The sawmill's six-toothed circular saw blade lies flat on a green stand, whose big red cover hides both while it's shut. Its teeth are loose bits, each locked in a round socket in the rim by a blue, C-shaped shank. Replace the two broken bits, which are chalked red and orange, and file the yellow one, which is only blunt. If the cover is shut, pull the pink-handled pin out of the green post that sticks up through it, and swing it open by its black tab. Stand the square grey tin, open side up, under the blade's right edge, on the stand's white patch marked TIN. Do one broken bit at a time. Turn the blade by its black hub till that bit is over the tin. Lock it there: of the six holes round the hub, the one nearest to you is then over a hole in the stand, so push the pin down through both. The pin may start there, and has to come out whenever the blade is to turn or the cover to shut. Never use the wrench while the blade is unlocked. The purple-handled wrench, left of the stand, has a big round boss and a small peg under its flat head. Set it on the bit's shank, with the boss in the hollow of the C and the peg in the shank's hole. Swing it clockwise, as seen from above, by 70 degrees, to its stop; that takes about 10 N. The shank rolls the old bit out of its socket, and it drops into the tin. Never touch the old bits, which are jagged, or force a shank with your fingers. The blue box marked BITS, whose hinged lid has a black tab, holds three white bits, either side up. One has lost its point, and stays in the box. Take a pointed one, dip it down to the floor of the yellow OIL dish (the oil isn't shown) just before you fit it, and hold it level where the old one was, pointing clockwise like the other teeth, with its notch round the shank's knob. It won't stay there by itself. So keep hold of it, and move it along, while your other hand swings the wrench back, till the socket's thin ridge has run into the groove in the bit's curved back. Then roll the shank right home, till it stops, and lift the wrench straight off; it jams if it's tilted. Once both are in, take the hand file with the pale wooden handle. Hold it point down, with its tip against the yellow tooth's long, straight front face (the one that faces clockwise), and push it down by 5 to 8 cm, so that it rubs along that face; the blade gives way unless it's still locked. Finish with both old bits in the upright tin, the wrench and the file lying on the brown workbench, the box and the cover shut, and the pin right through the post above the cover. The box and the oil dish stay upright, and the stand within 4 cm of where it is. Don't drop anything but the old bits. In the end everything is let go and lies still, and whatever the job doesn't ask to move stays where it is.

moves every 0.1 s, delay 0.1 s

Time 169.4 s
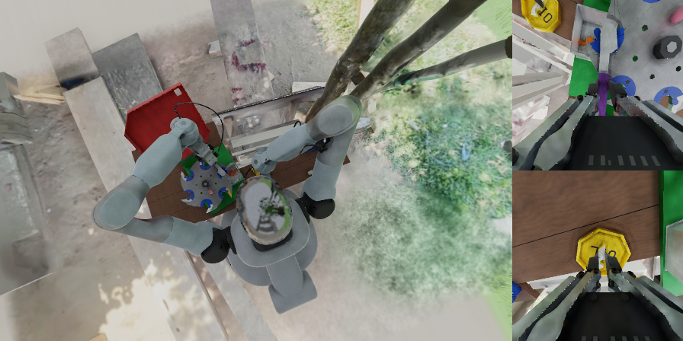C580 R511797307498600509401499485011e568654322 L450773310514598486430500429018e402660248

R477464497499491503490 L498500498
R464462494498486505490e511496493 L498501498
R458463493499484505490e502498497 L498501498
R456464492500483504490 L498500498
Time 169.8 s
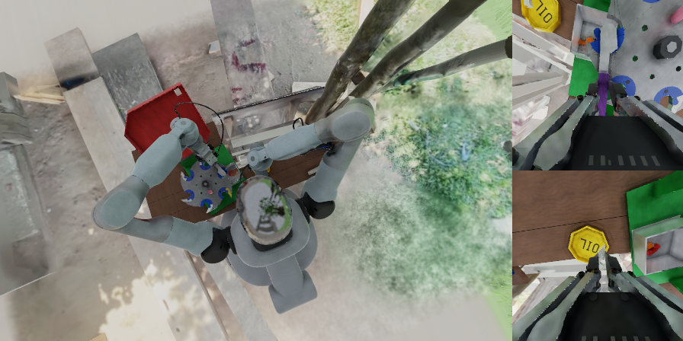C580 R502783304493600505405495470011e573650317 L450773310514598486430500429018e402660248

R460472492501485502490 L498500498
R463480493501488501490 L498501498
R467484492501489500490 L498501498
R470490492502491499490e471504506 L498500498
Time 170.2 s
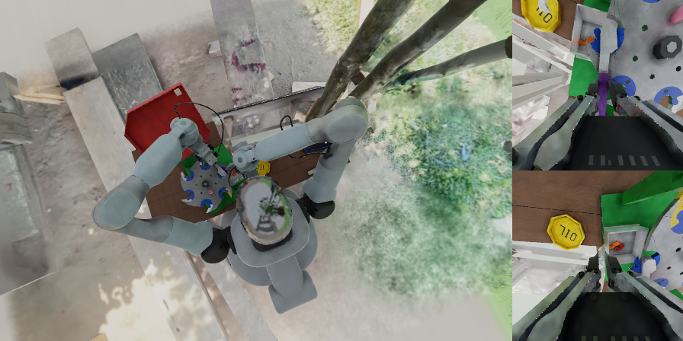C580 R487772301490599504413493451011e567648316 L450773310514598486430500429018e402660248

R474496492503494498490e470507509 L498500498
R478499492502495498490 L498501498
R482499494501496498490 L498501498
R489499497 L498500498
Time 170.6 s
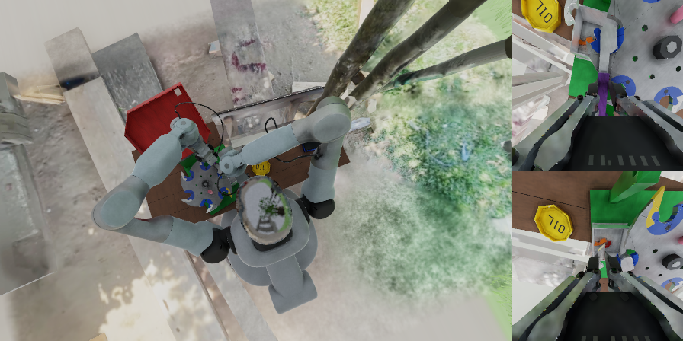C580 R478771298493600507418498443011e556650317 L450773310514598486430500429018e402660248

R492503497e493511512 L498500498
R494505497e493515515 L498501498
R493506496 L498501498
R495503499 L498500498
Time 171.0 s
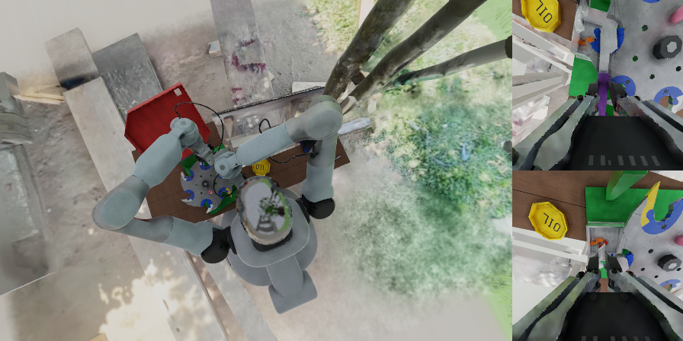C580 R475772297493600507418499442011e552653320 L450773310514598486430500429018e402660248

R496503499 L498500498
R496504499e496512512 L498501498
R496505499e496515514 L498501498
R496505497 L498500498
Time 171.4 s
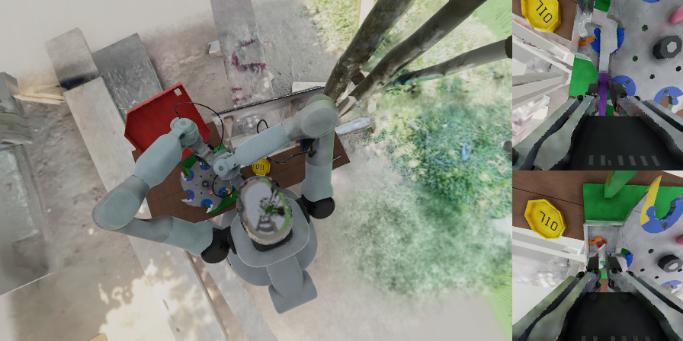C580 R474773297494600507418499442011e550655322 L450773310514598486430500429018e402660248

R496504498 L498500498
R497503499 L498501498
R498501499e499509508 L498501498
Re500509508 L498500498
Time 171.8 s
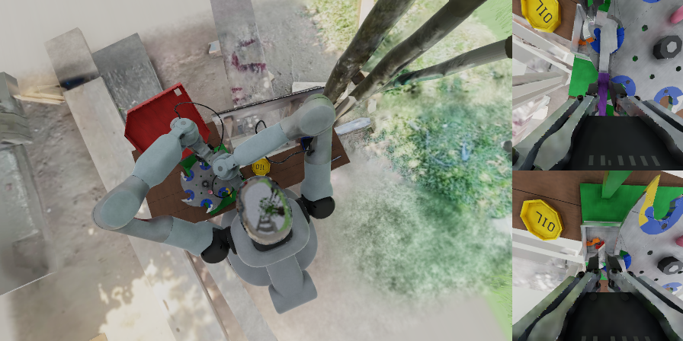C580 R473775296494600507418499442011e549658324 L450773310514598486430500429018e402660248

R499500499 L498500498
L498501498
L498501498
L498500498
L498500498
L498501498
L498501498
L498500498
L498500498
L498501498
L498501498
R498501499500498500490 L498500498
R497503499500496500490 L498500498
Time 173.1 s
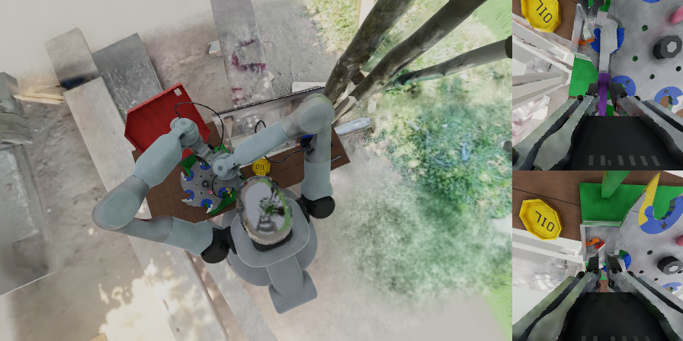C580 R472775296493600507419498442011e549660326 L450773310514598486430500429018e402660248

R497503499 L498501498
R497502499e498510508 L498501498
R497501499e498512509 L498500498
R497500498 L498500498
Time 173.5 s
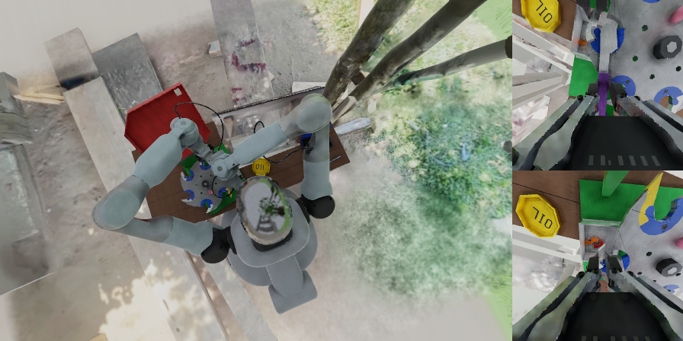C580 R472776296493600507421499439011e548662328 L450773310514598486430500429018e402660248

R498501499 L498501498
R499502499 L498501498
R498502499 L498500498
R498502499e497507505 L498500498
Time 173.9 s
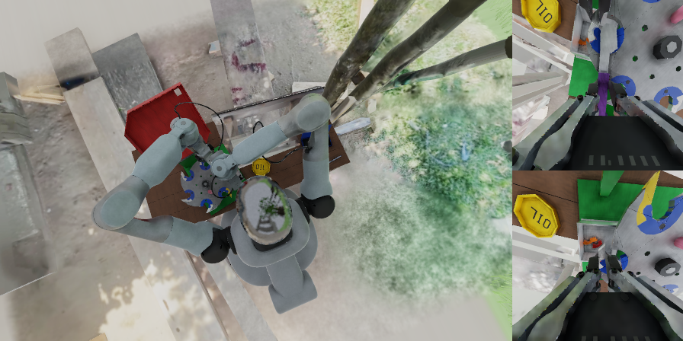C580 R471776296493600506420498439011e547664329 L450773310514598486430500429018e402660248

R499501499e499507505 L498501498
L498501498
L498500498
L498500498
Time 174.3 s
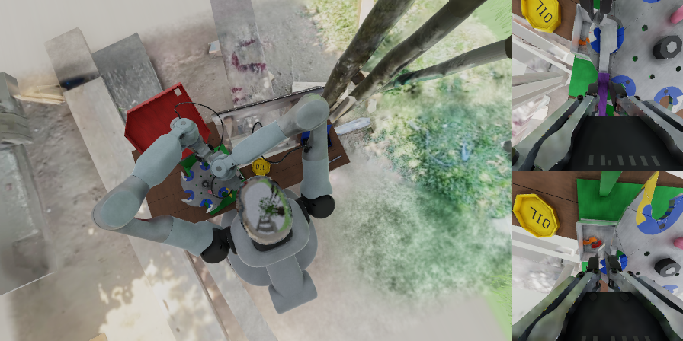C580 R470776296493600507420499440011e547665330 L450773310514598486430500429018e402660247

L498501498
L498501498
L498500498
L498500498
L498501498
L498501498
L498500498
L498500498
L498501498
R499501501500497500490 L496500496499496501490
R499501501500493500490 L494500494499492501490
R499500502500491501490 L492500492499491501490
R499500502500492501490 L493501492499492501490
R500500502500492500490 L493501492499492501490
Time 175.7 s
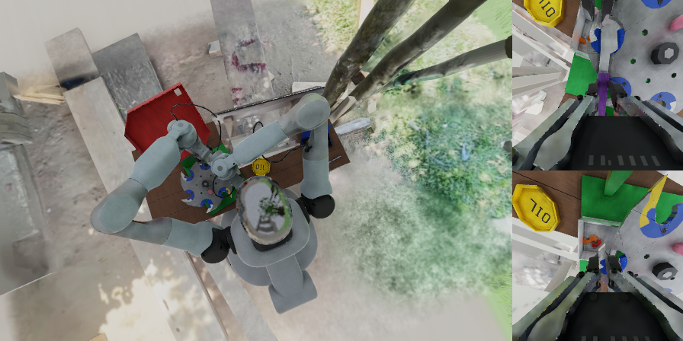C580 R471776296492600506427499432011e548666331 L449773309516598488438500422019e402660245

R499500502500492500490 L493501492499492501490
R499500502499492500490 L494501492499492500490e501495490
R499500502499492500490e505509507 L494501492499492501490e501495490
R499500502500492501490 L494501492499491501490
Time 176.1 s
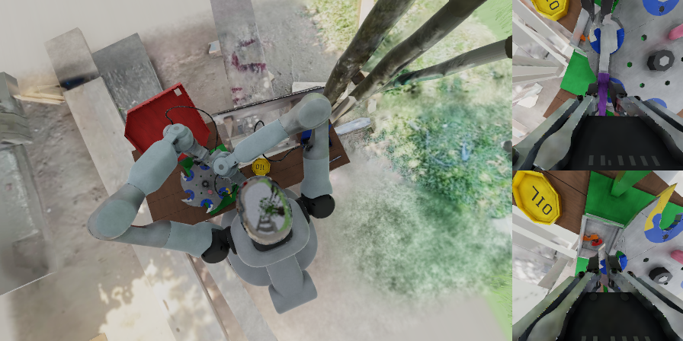C580 R471776297492600505436499423011e549667332 L447773307517598490447500415019e401659241

R499500502500492501490 L495501492499491501490
R499500502500492500490 L495501492499492501490
R499500502500492500490 L495501492499492500490
R499500502500491500490 L495501491499491500490
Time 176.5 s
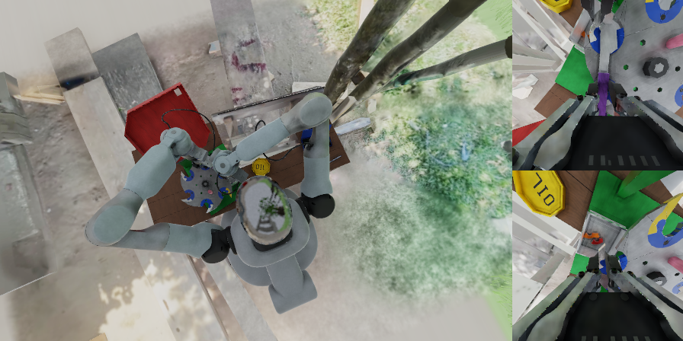C580 R470776298491600504446499416011e550670334 L446773305518598492458500409018e400658237

R499500502500492500490 L496501491499491501490
R499500502499492500490 L496501492499492501490
R499500502499492500490e504512507 L496501492499492500490
R499500502500492500490e503513507 L497501491499492500490
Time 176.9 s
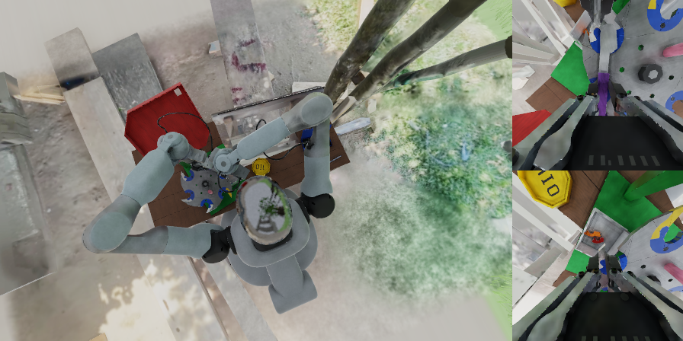C580 R470776299491600503457499410011e552672335 L445773303519598494470500405018e399658232

R499500502500492500490 L497501491499491501490
R498500502500492500490 L497501491499491501490
R498500502500492501490 L497501491499492500490
R499500502500492501490 L498501491499492500490
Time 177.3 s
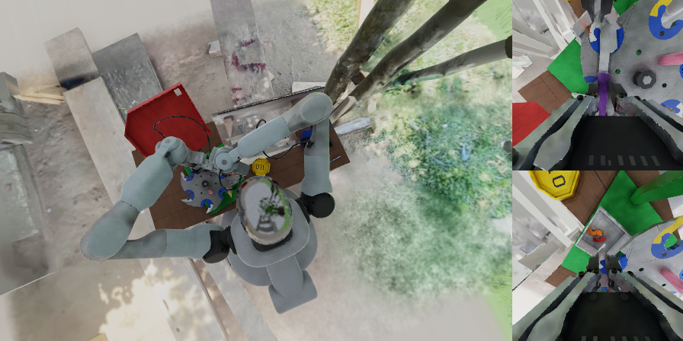C580 R470776300491600502468499405011e552675337 L444773301520598496482500402018e398659228

R499500501500492500490 L498501491499491501490
R499500501500496500490 L498501493499495501490
L499501496
R499500500500500500514 L499501497
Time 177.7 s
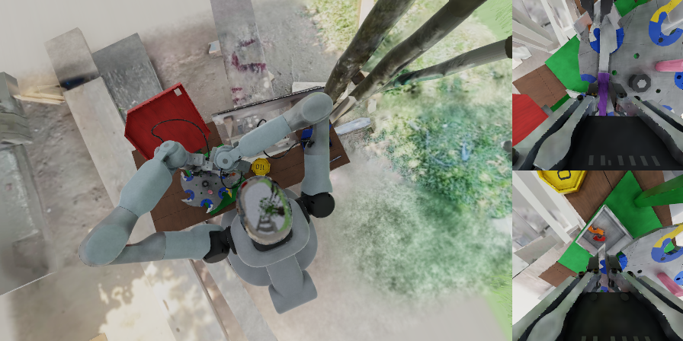C580 R469776301490600501476499403011e553677338 L444773299519598498491500400018e398659224

R499500500500500500508 L499501497
R500500500500500500506 L499501497
L499501497
L499501497
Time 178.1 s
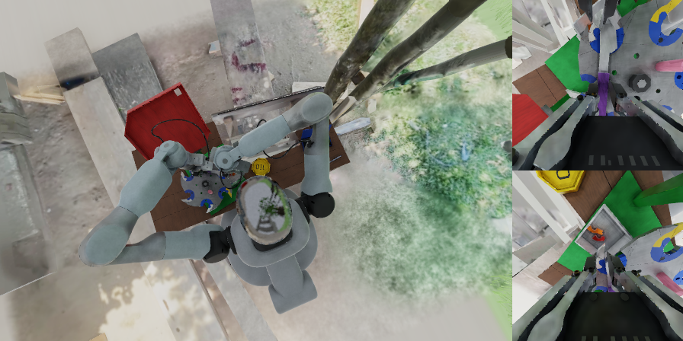C580 R469776301490600501476498403018e554677338 L444773299519598498491500400018e398659224

L499501497
R501491501 L499501497
R501482501 L499501497
R508479506501505502509 L499501497
R518481511502510504509e533492496 L499501497
R526485512503512505519e541494496 L499500495499497500490
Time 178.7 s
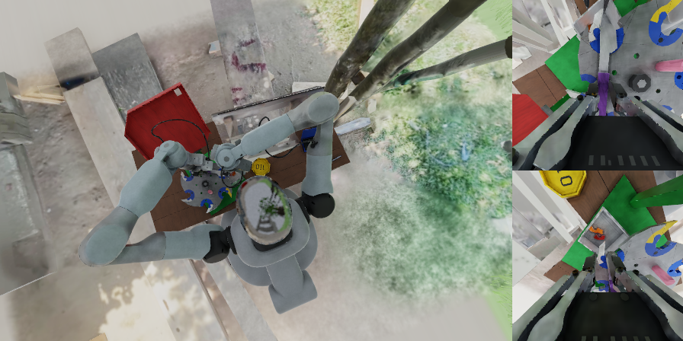C580 R472770302489599501471498404022e558674337 L444773299519598498491500400018e398659224

R525489509503511505515 L499500493499495500490
R522492507502509504510 L499500493499495500490
R512496504501504501500 L499500492499493500490
R505499502 L499501491499492500490
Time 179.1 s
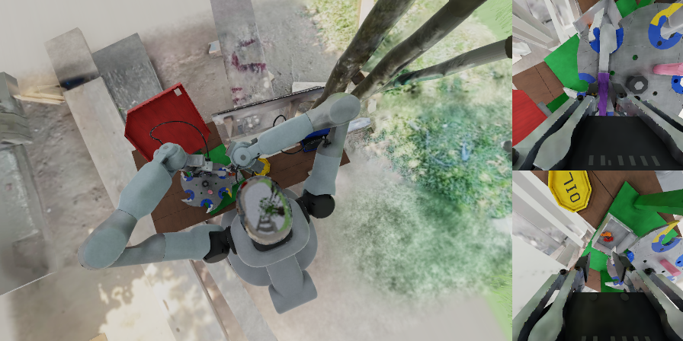C580 R480766305482598506458498409039e572672335 L443773298520598500498500400018e397659222

L499501491499492501490
Re500494496 L499501491499491501490
Re500493496 L500501491499491500490e497504489
L500501491499492500490
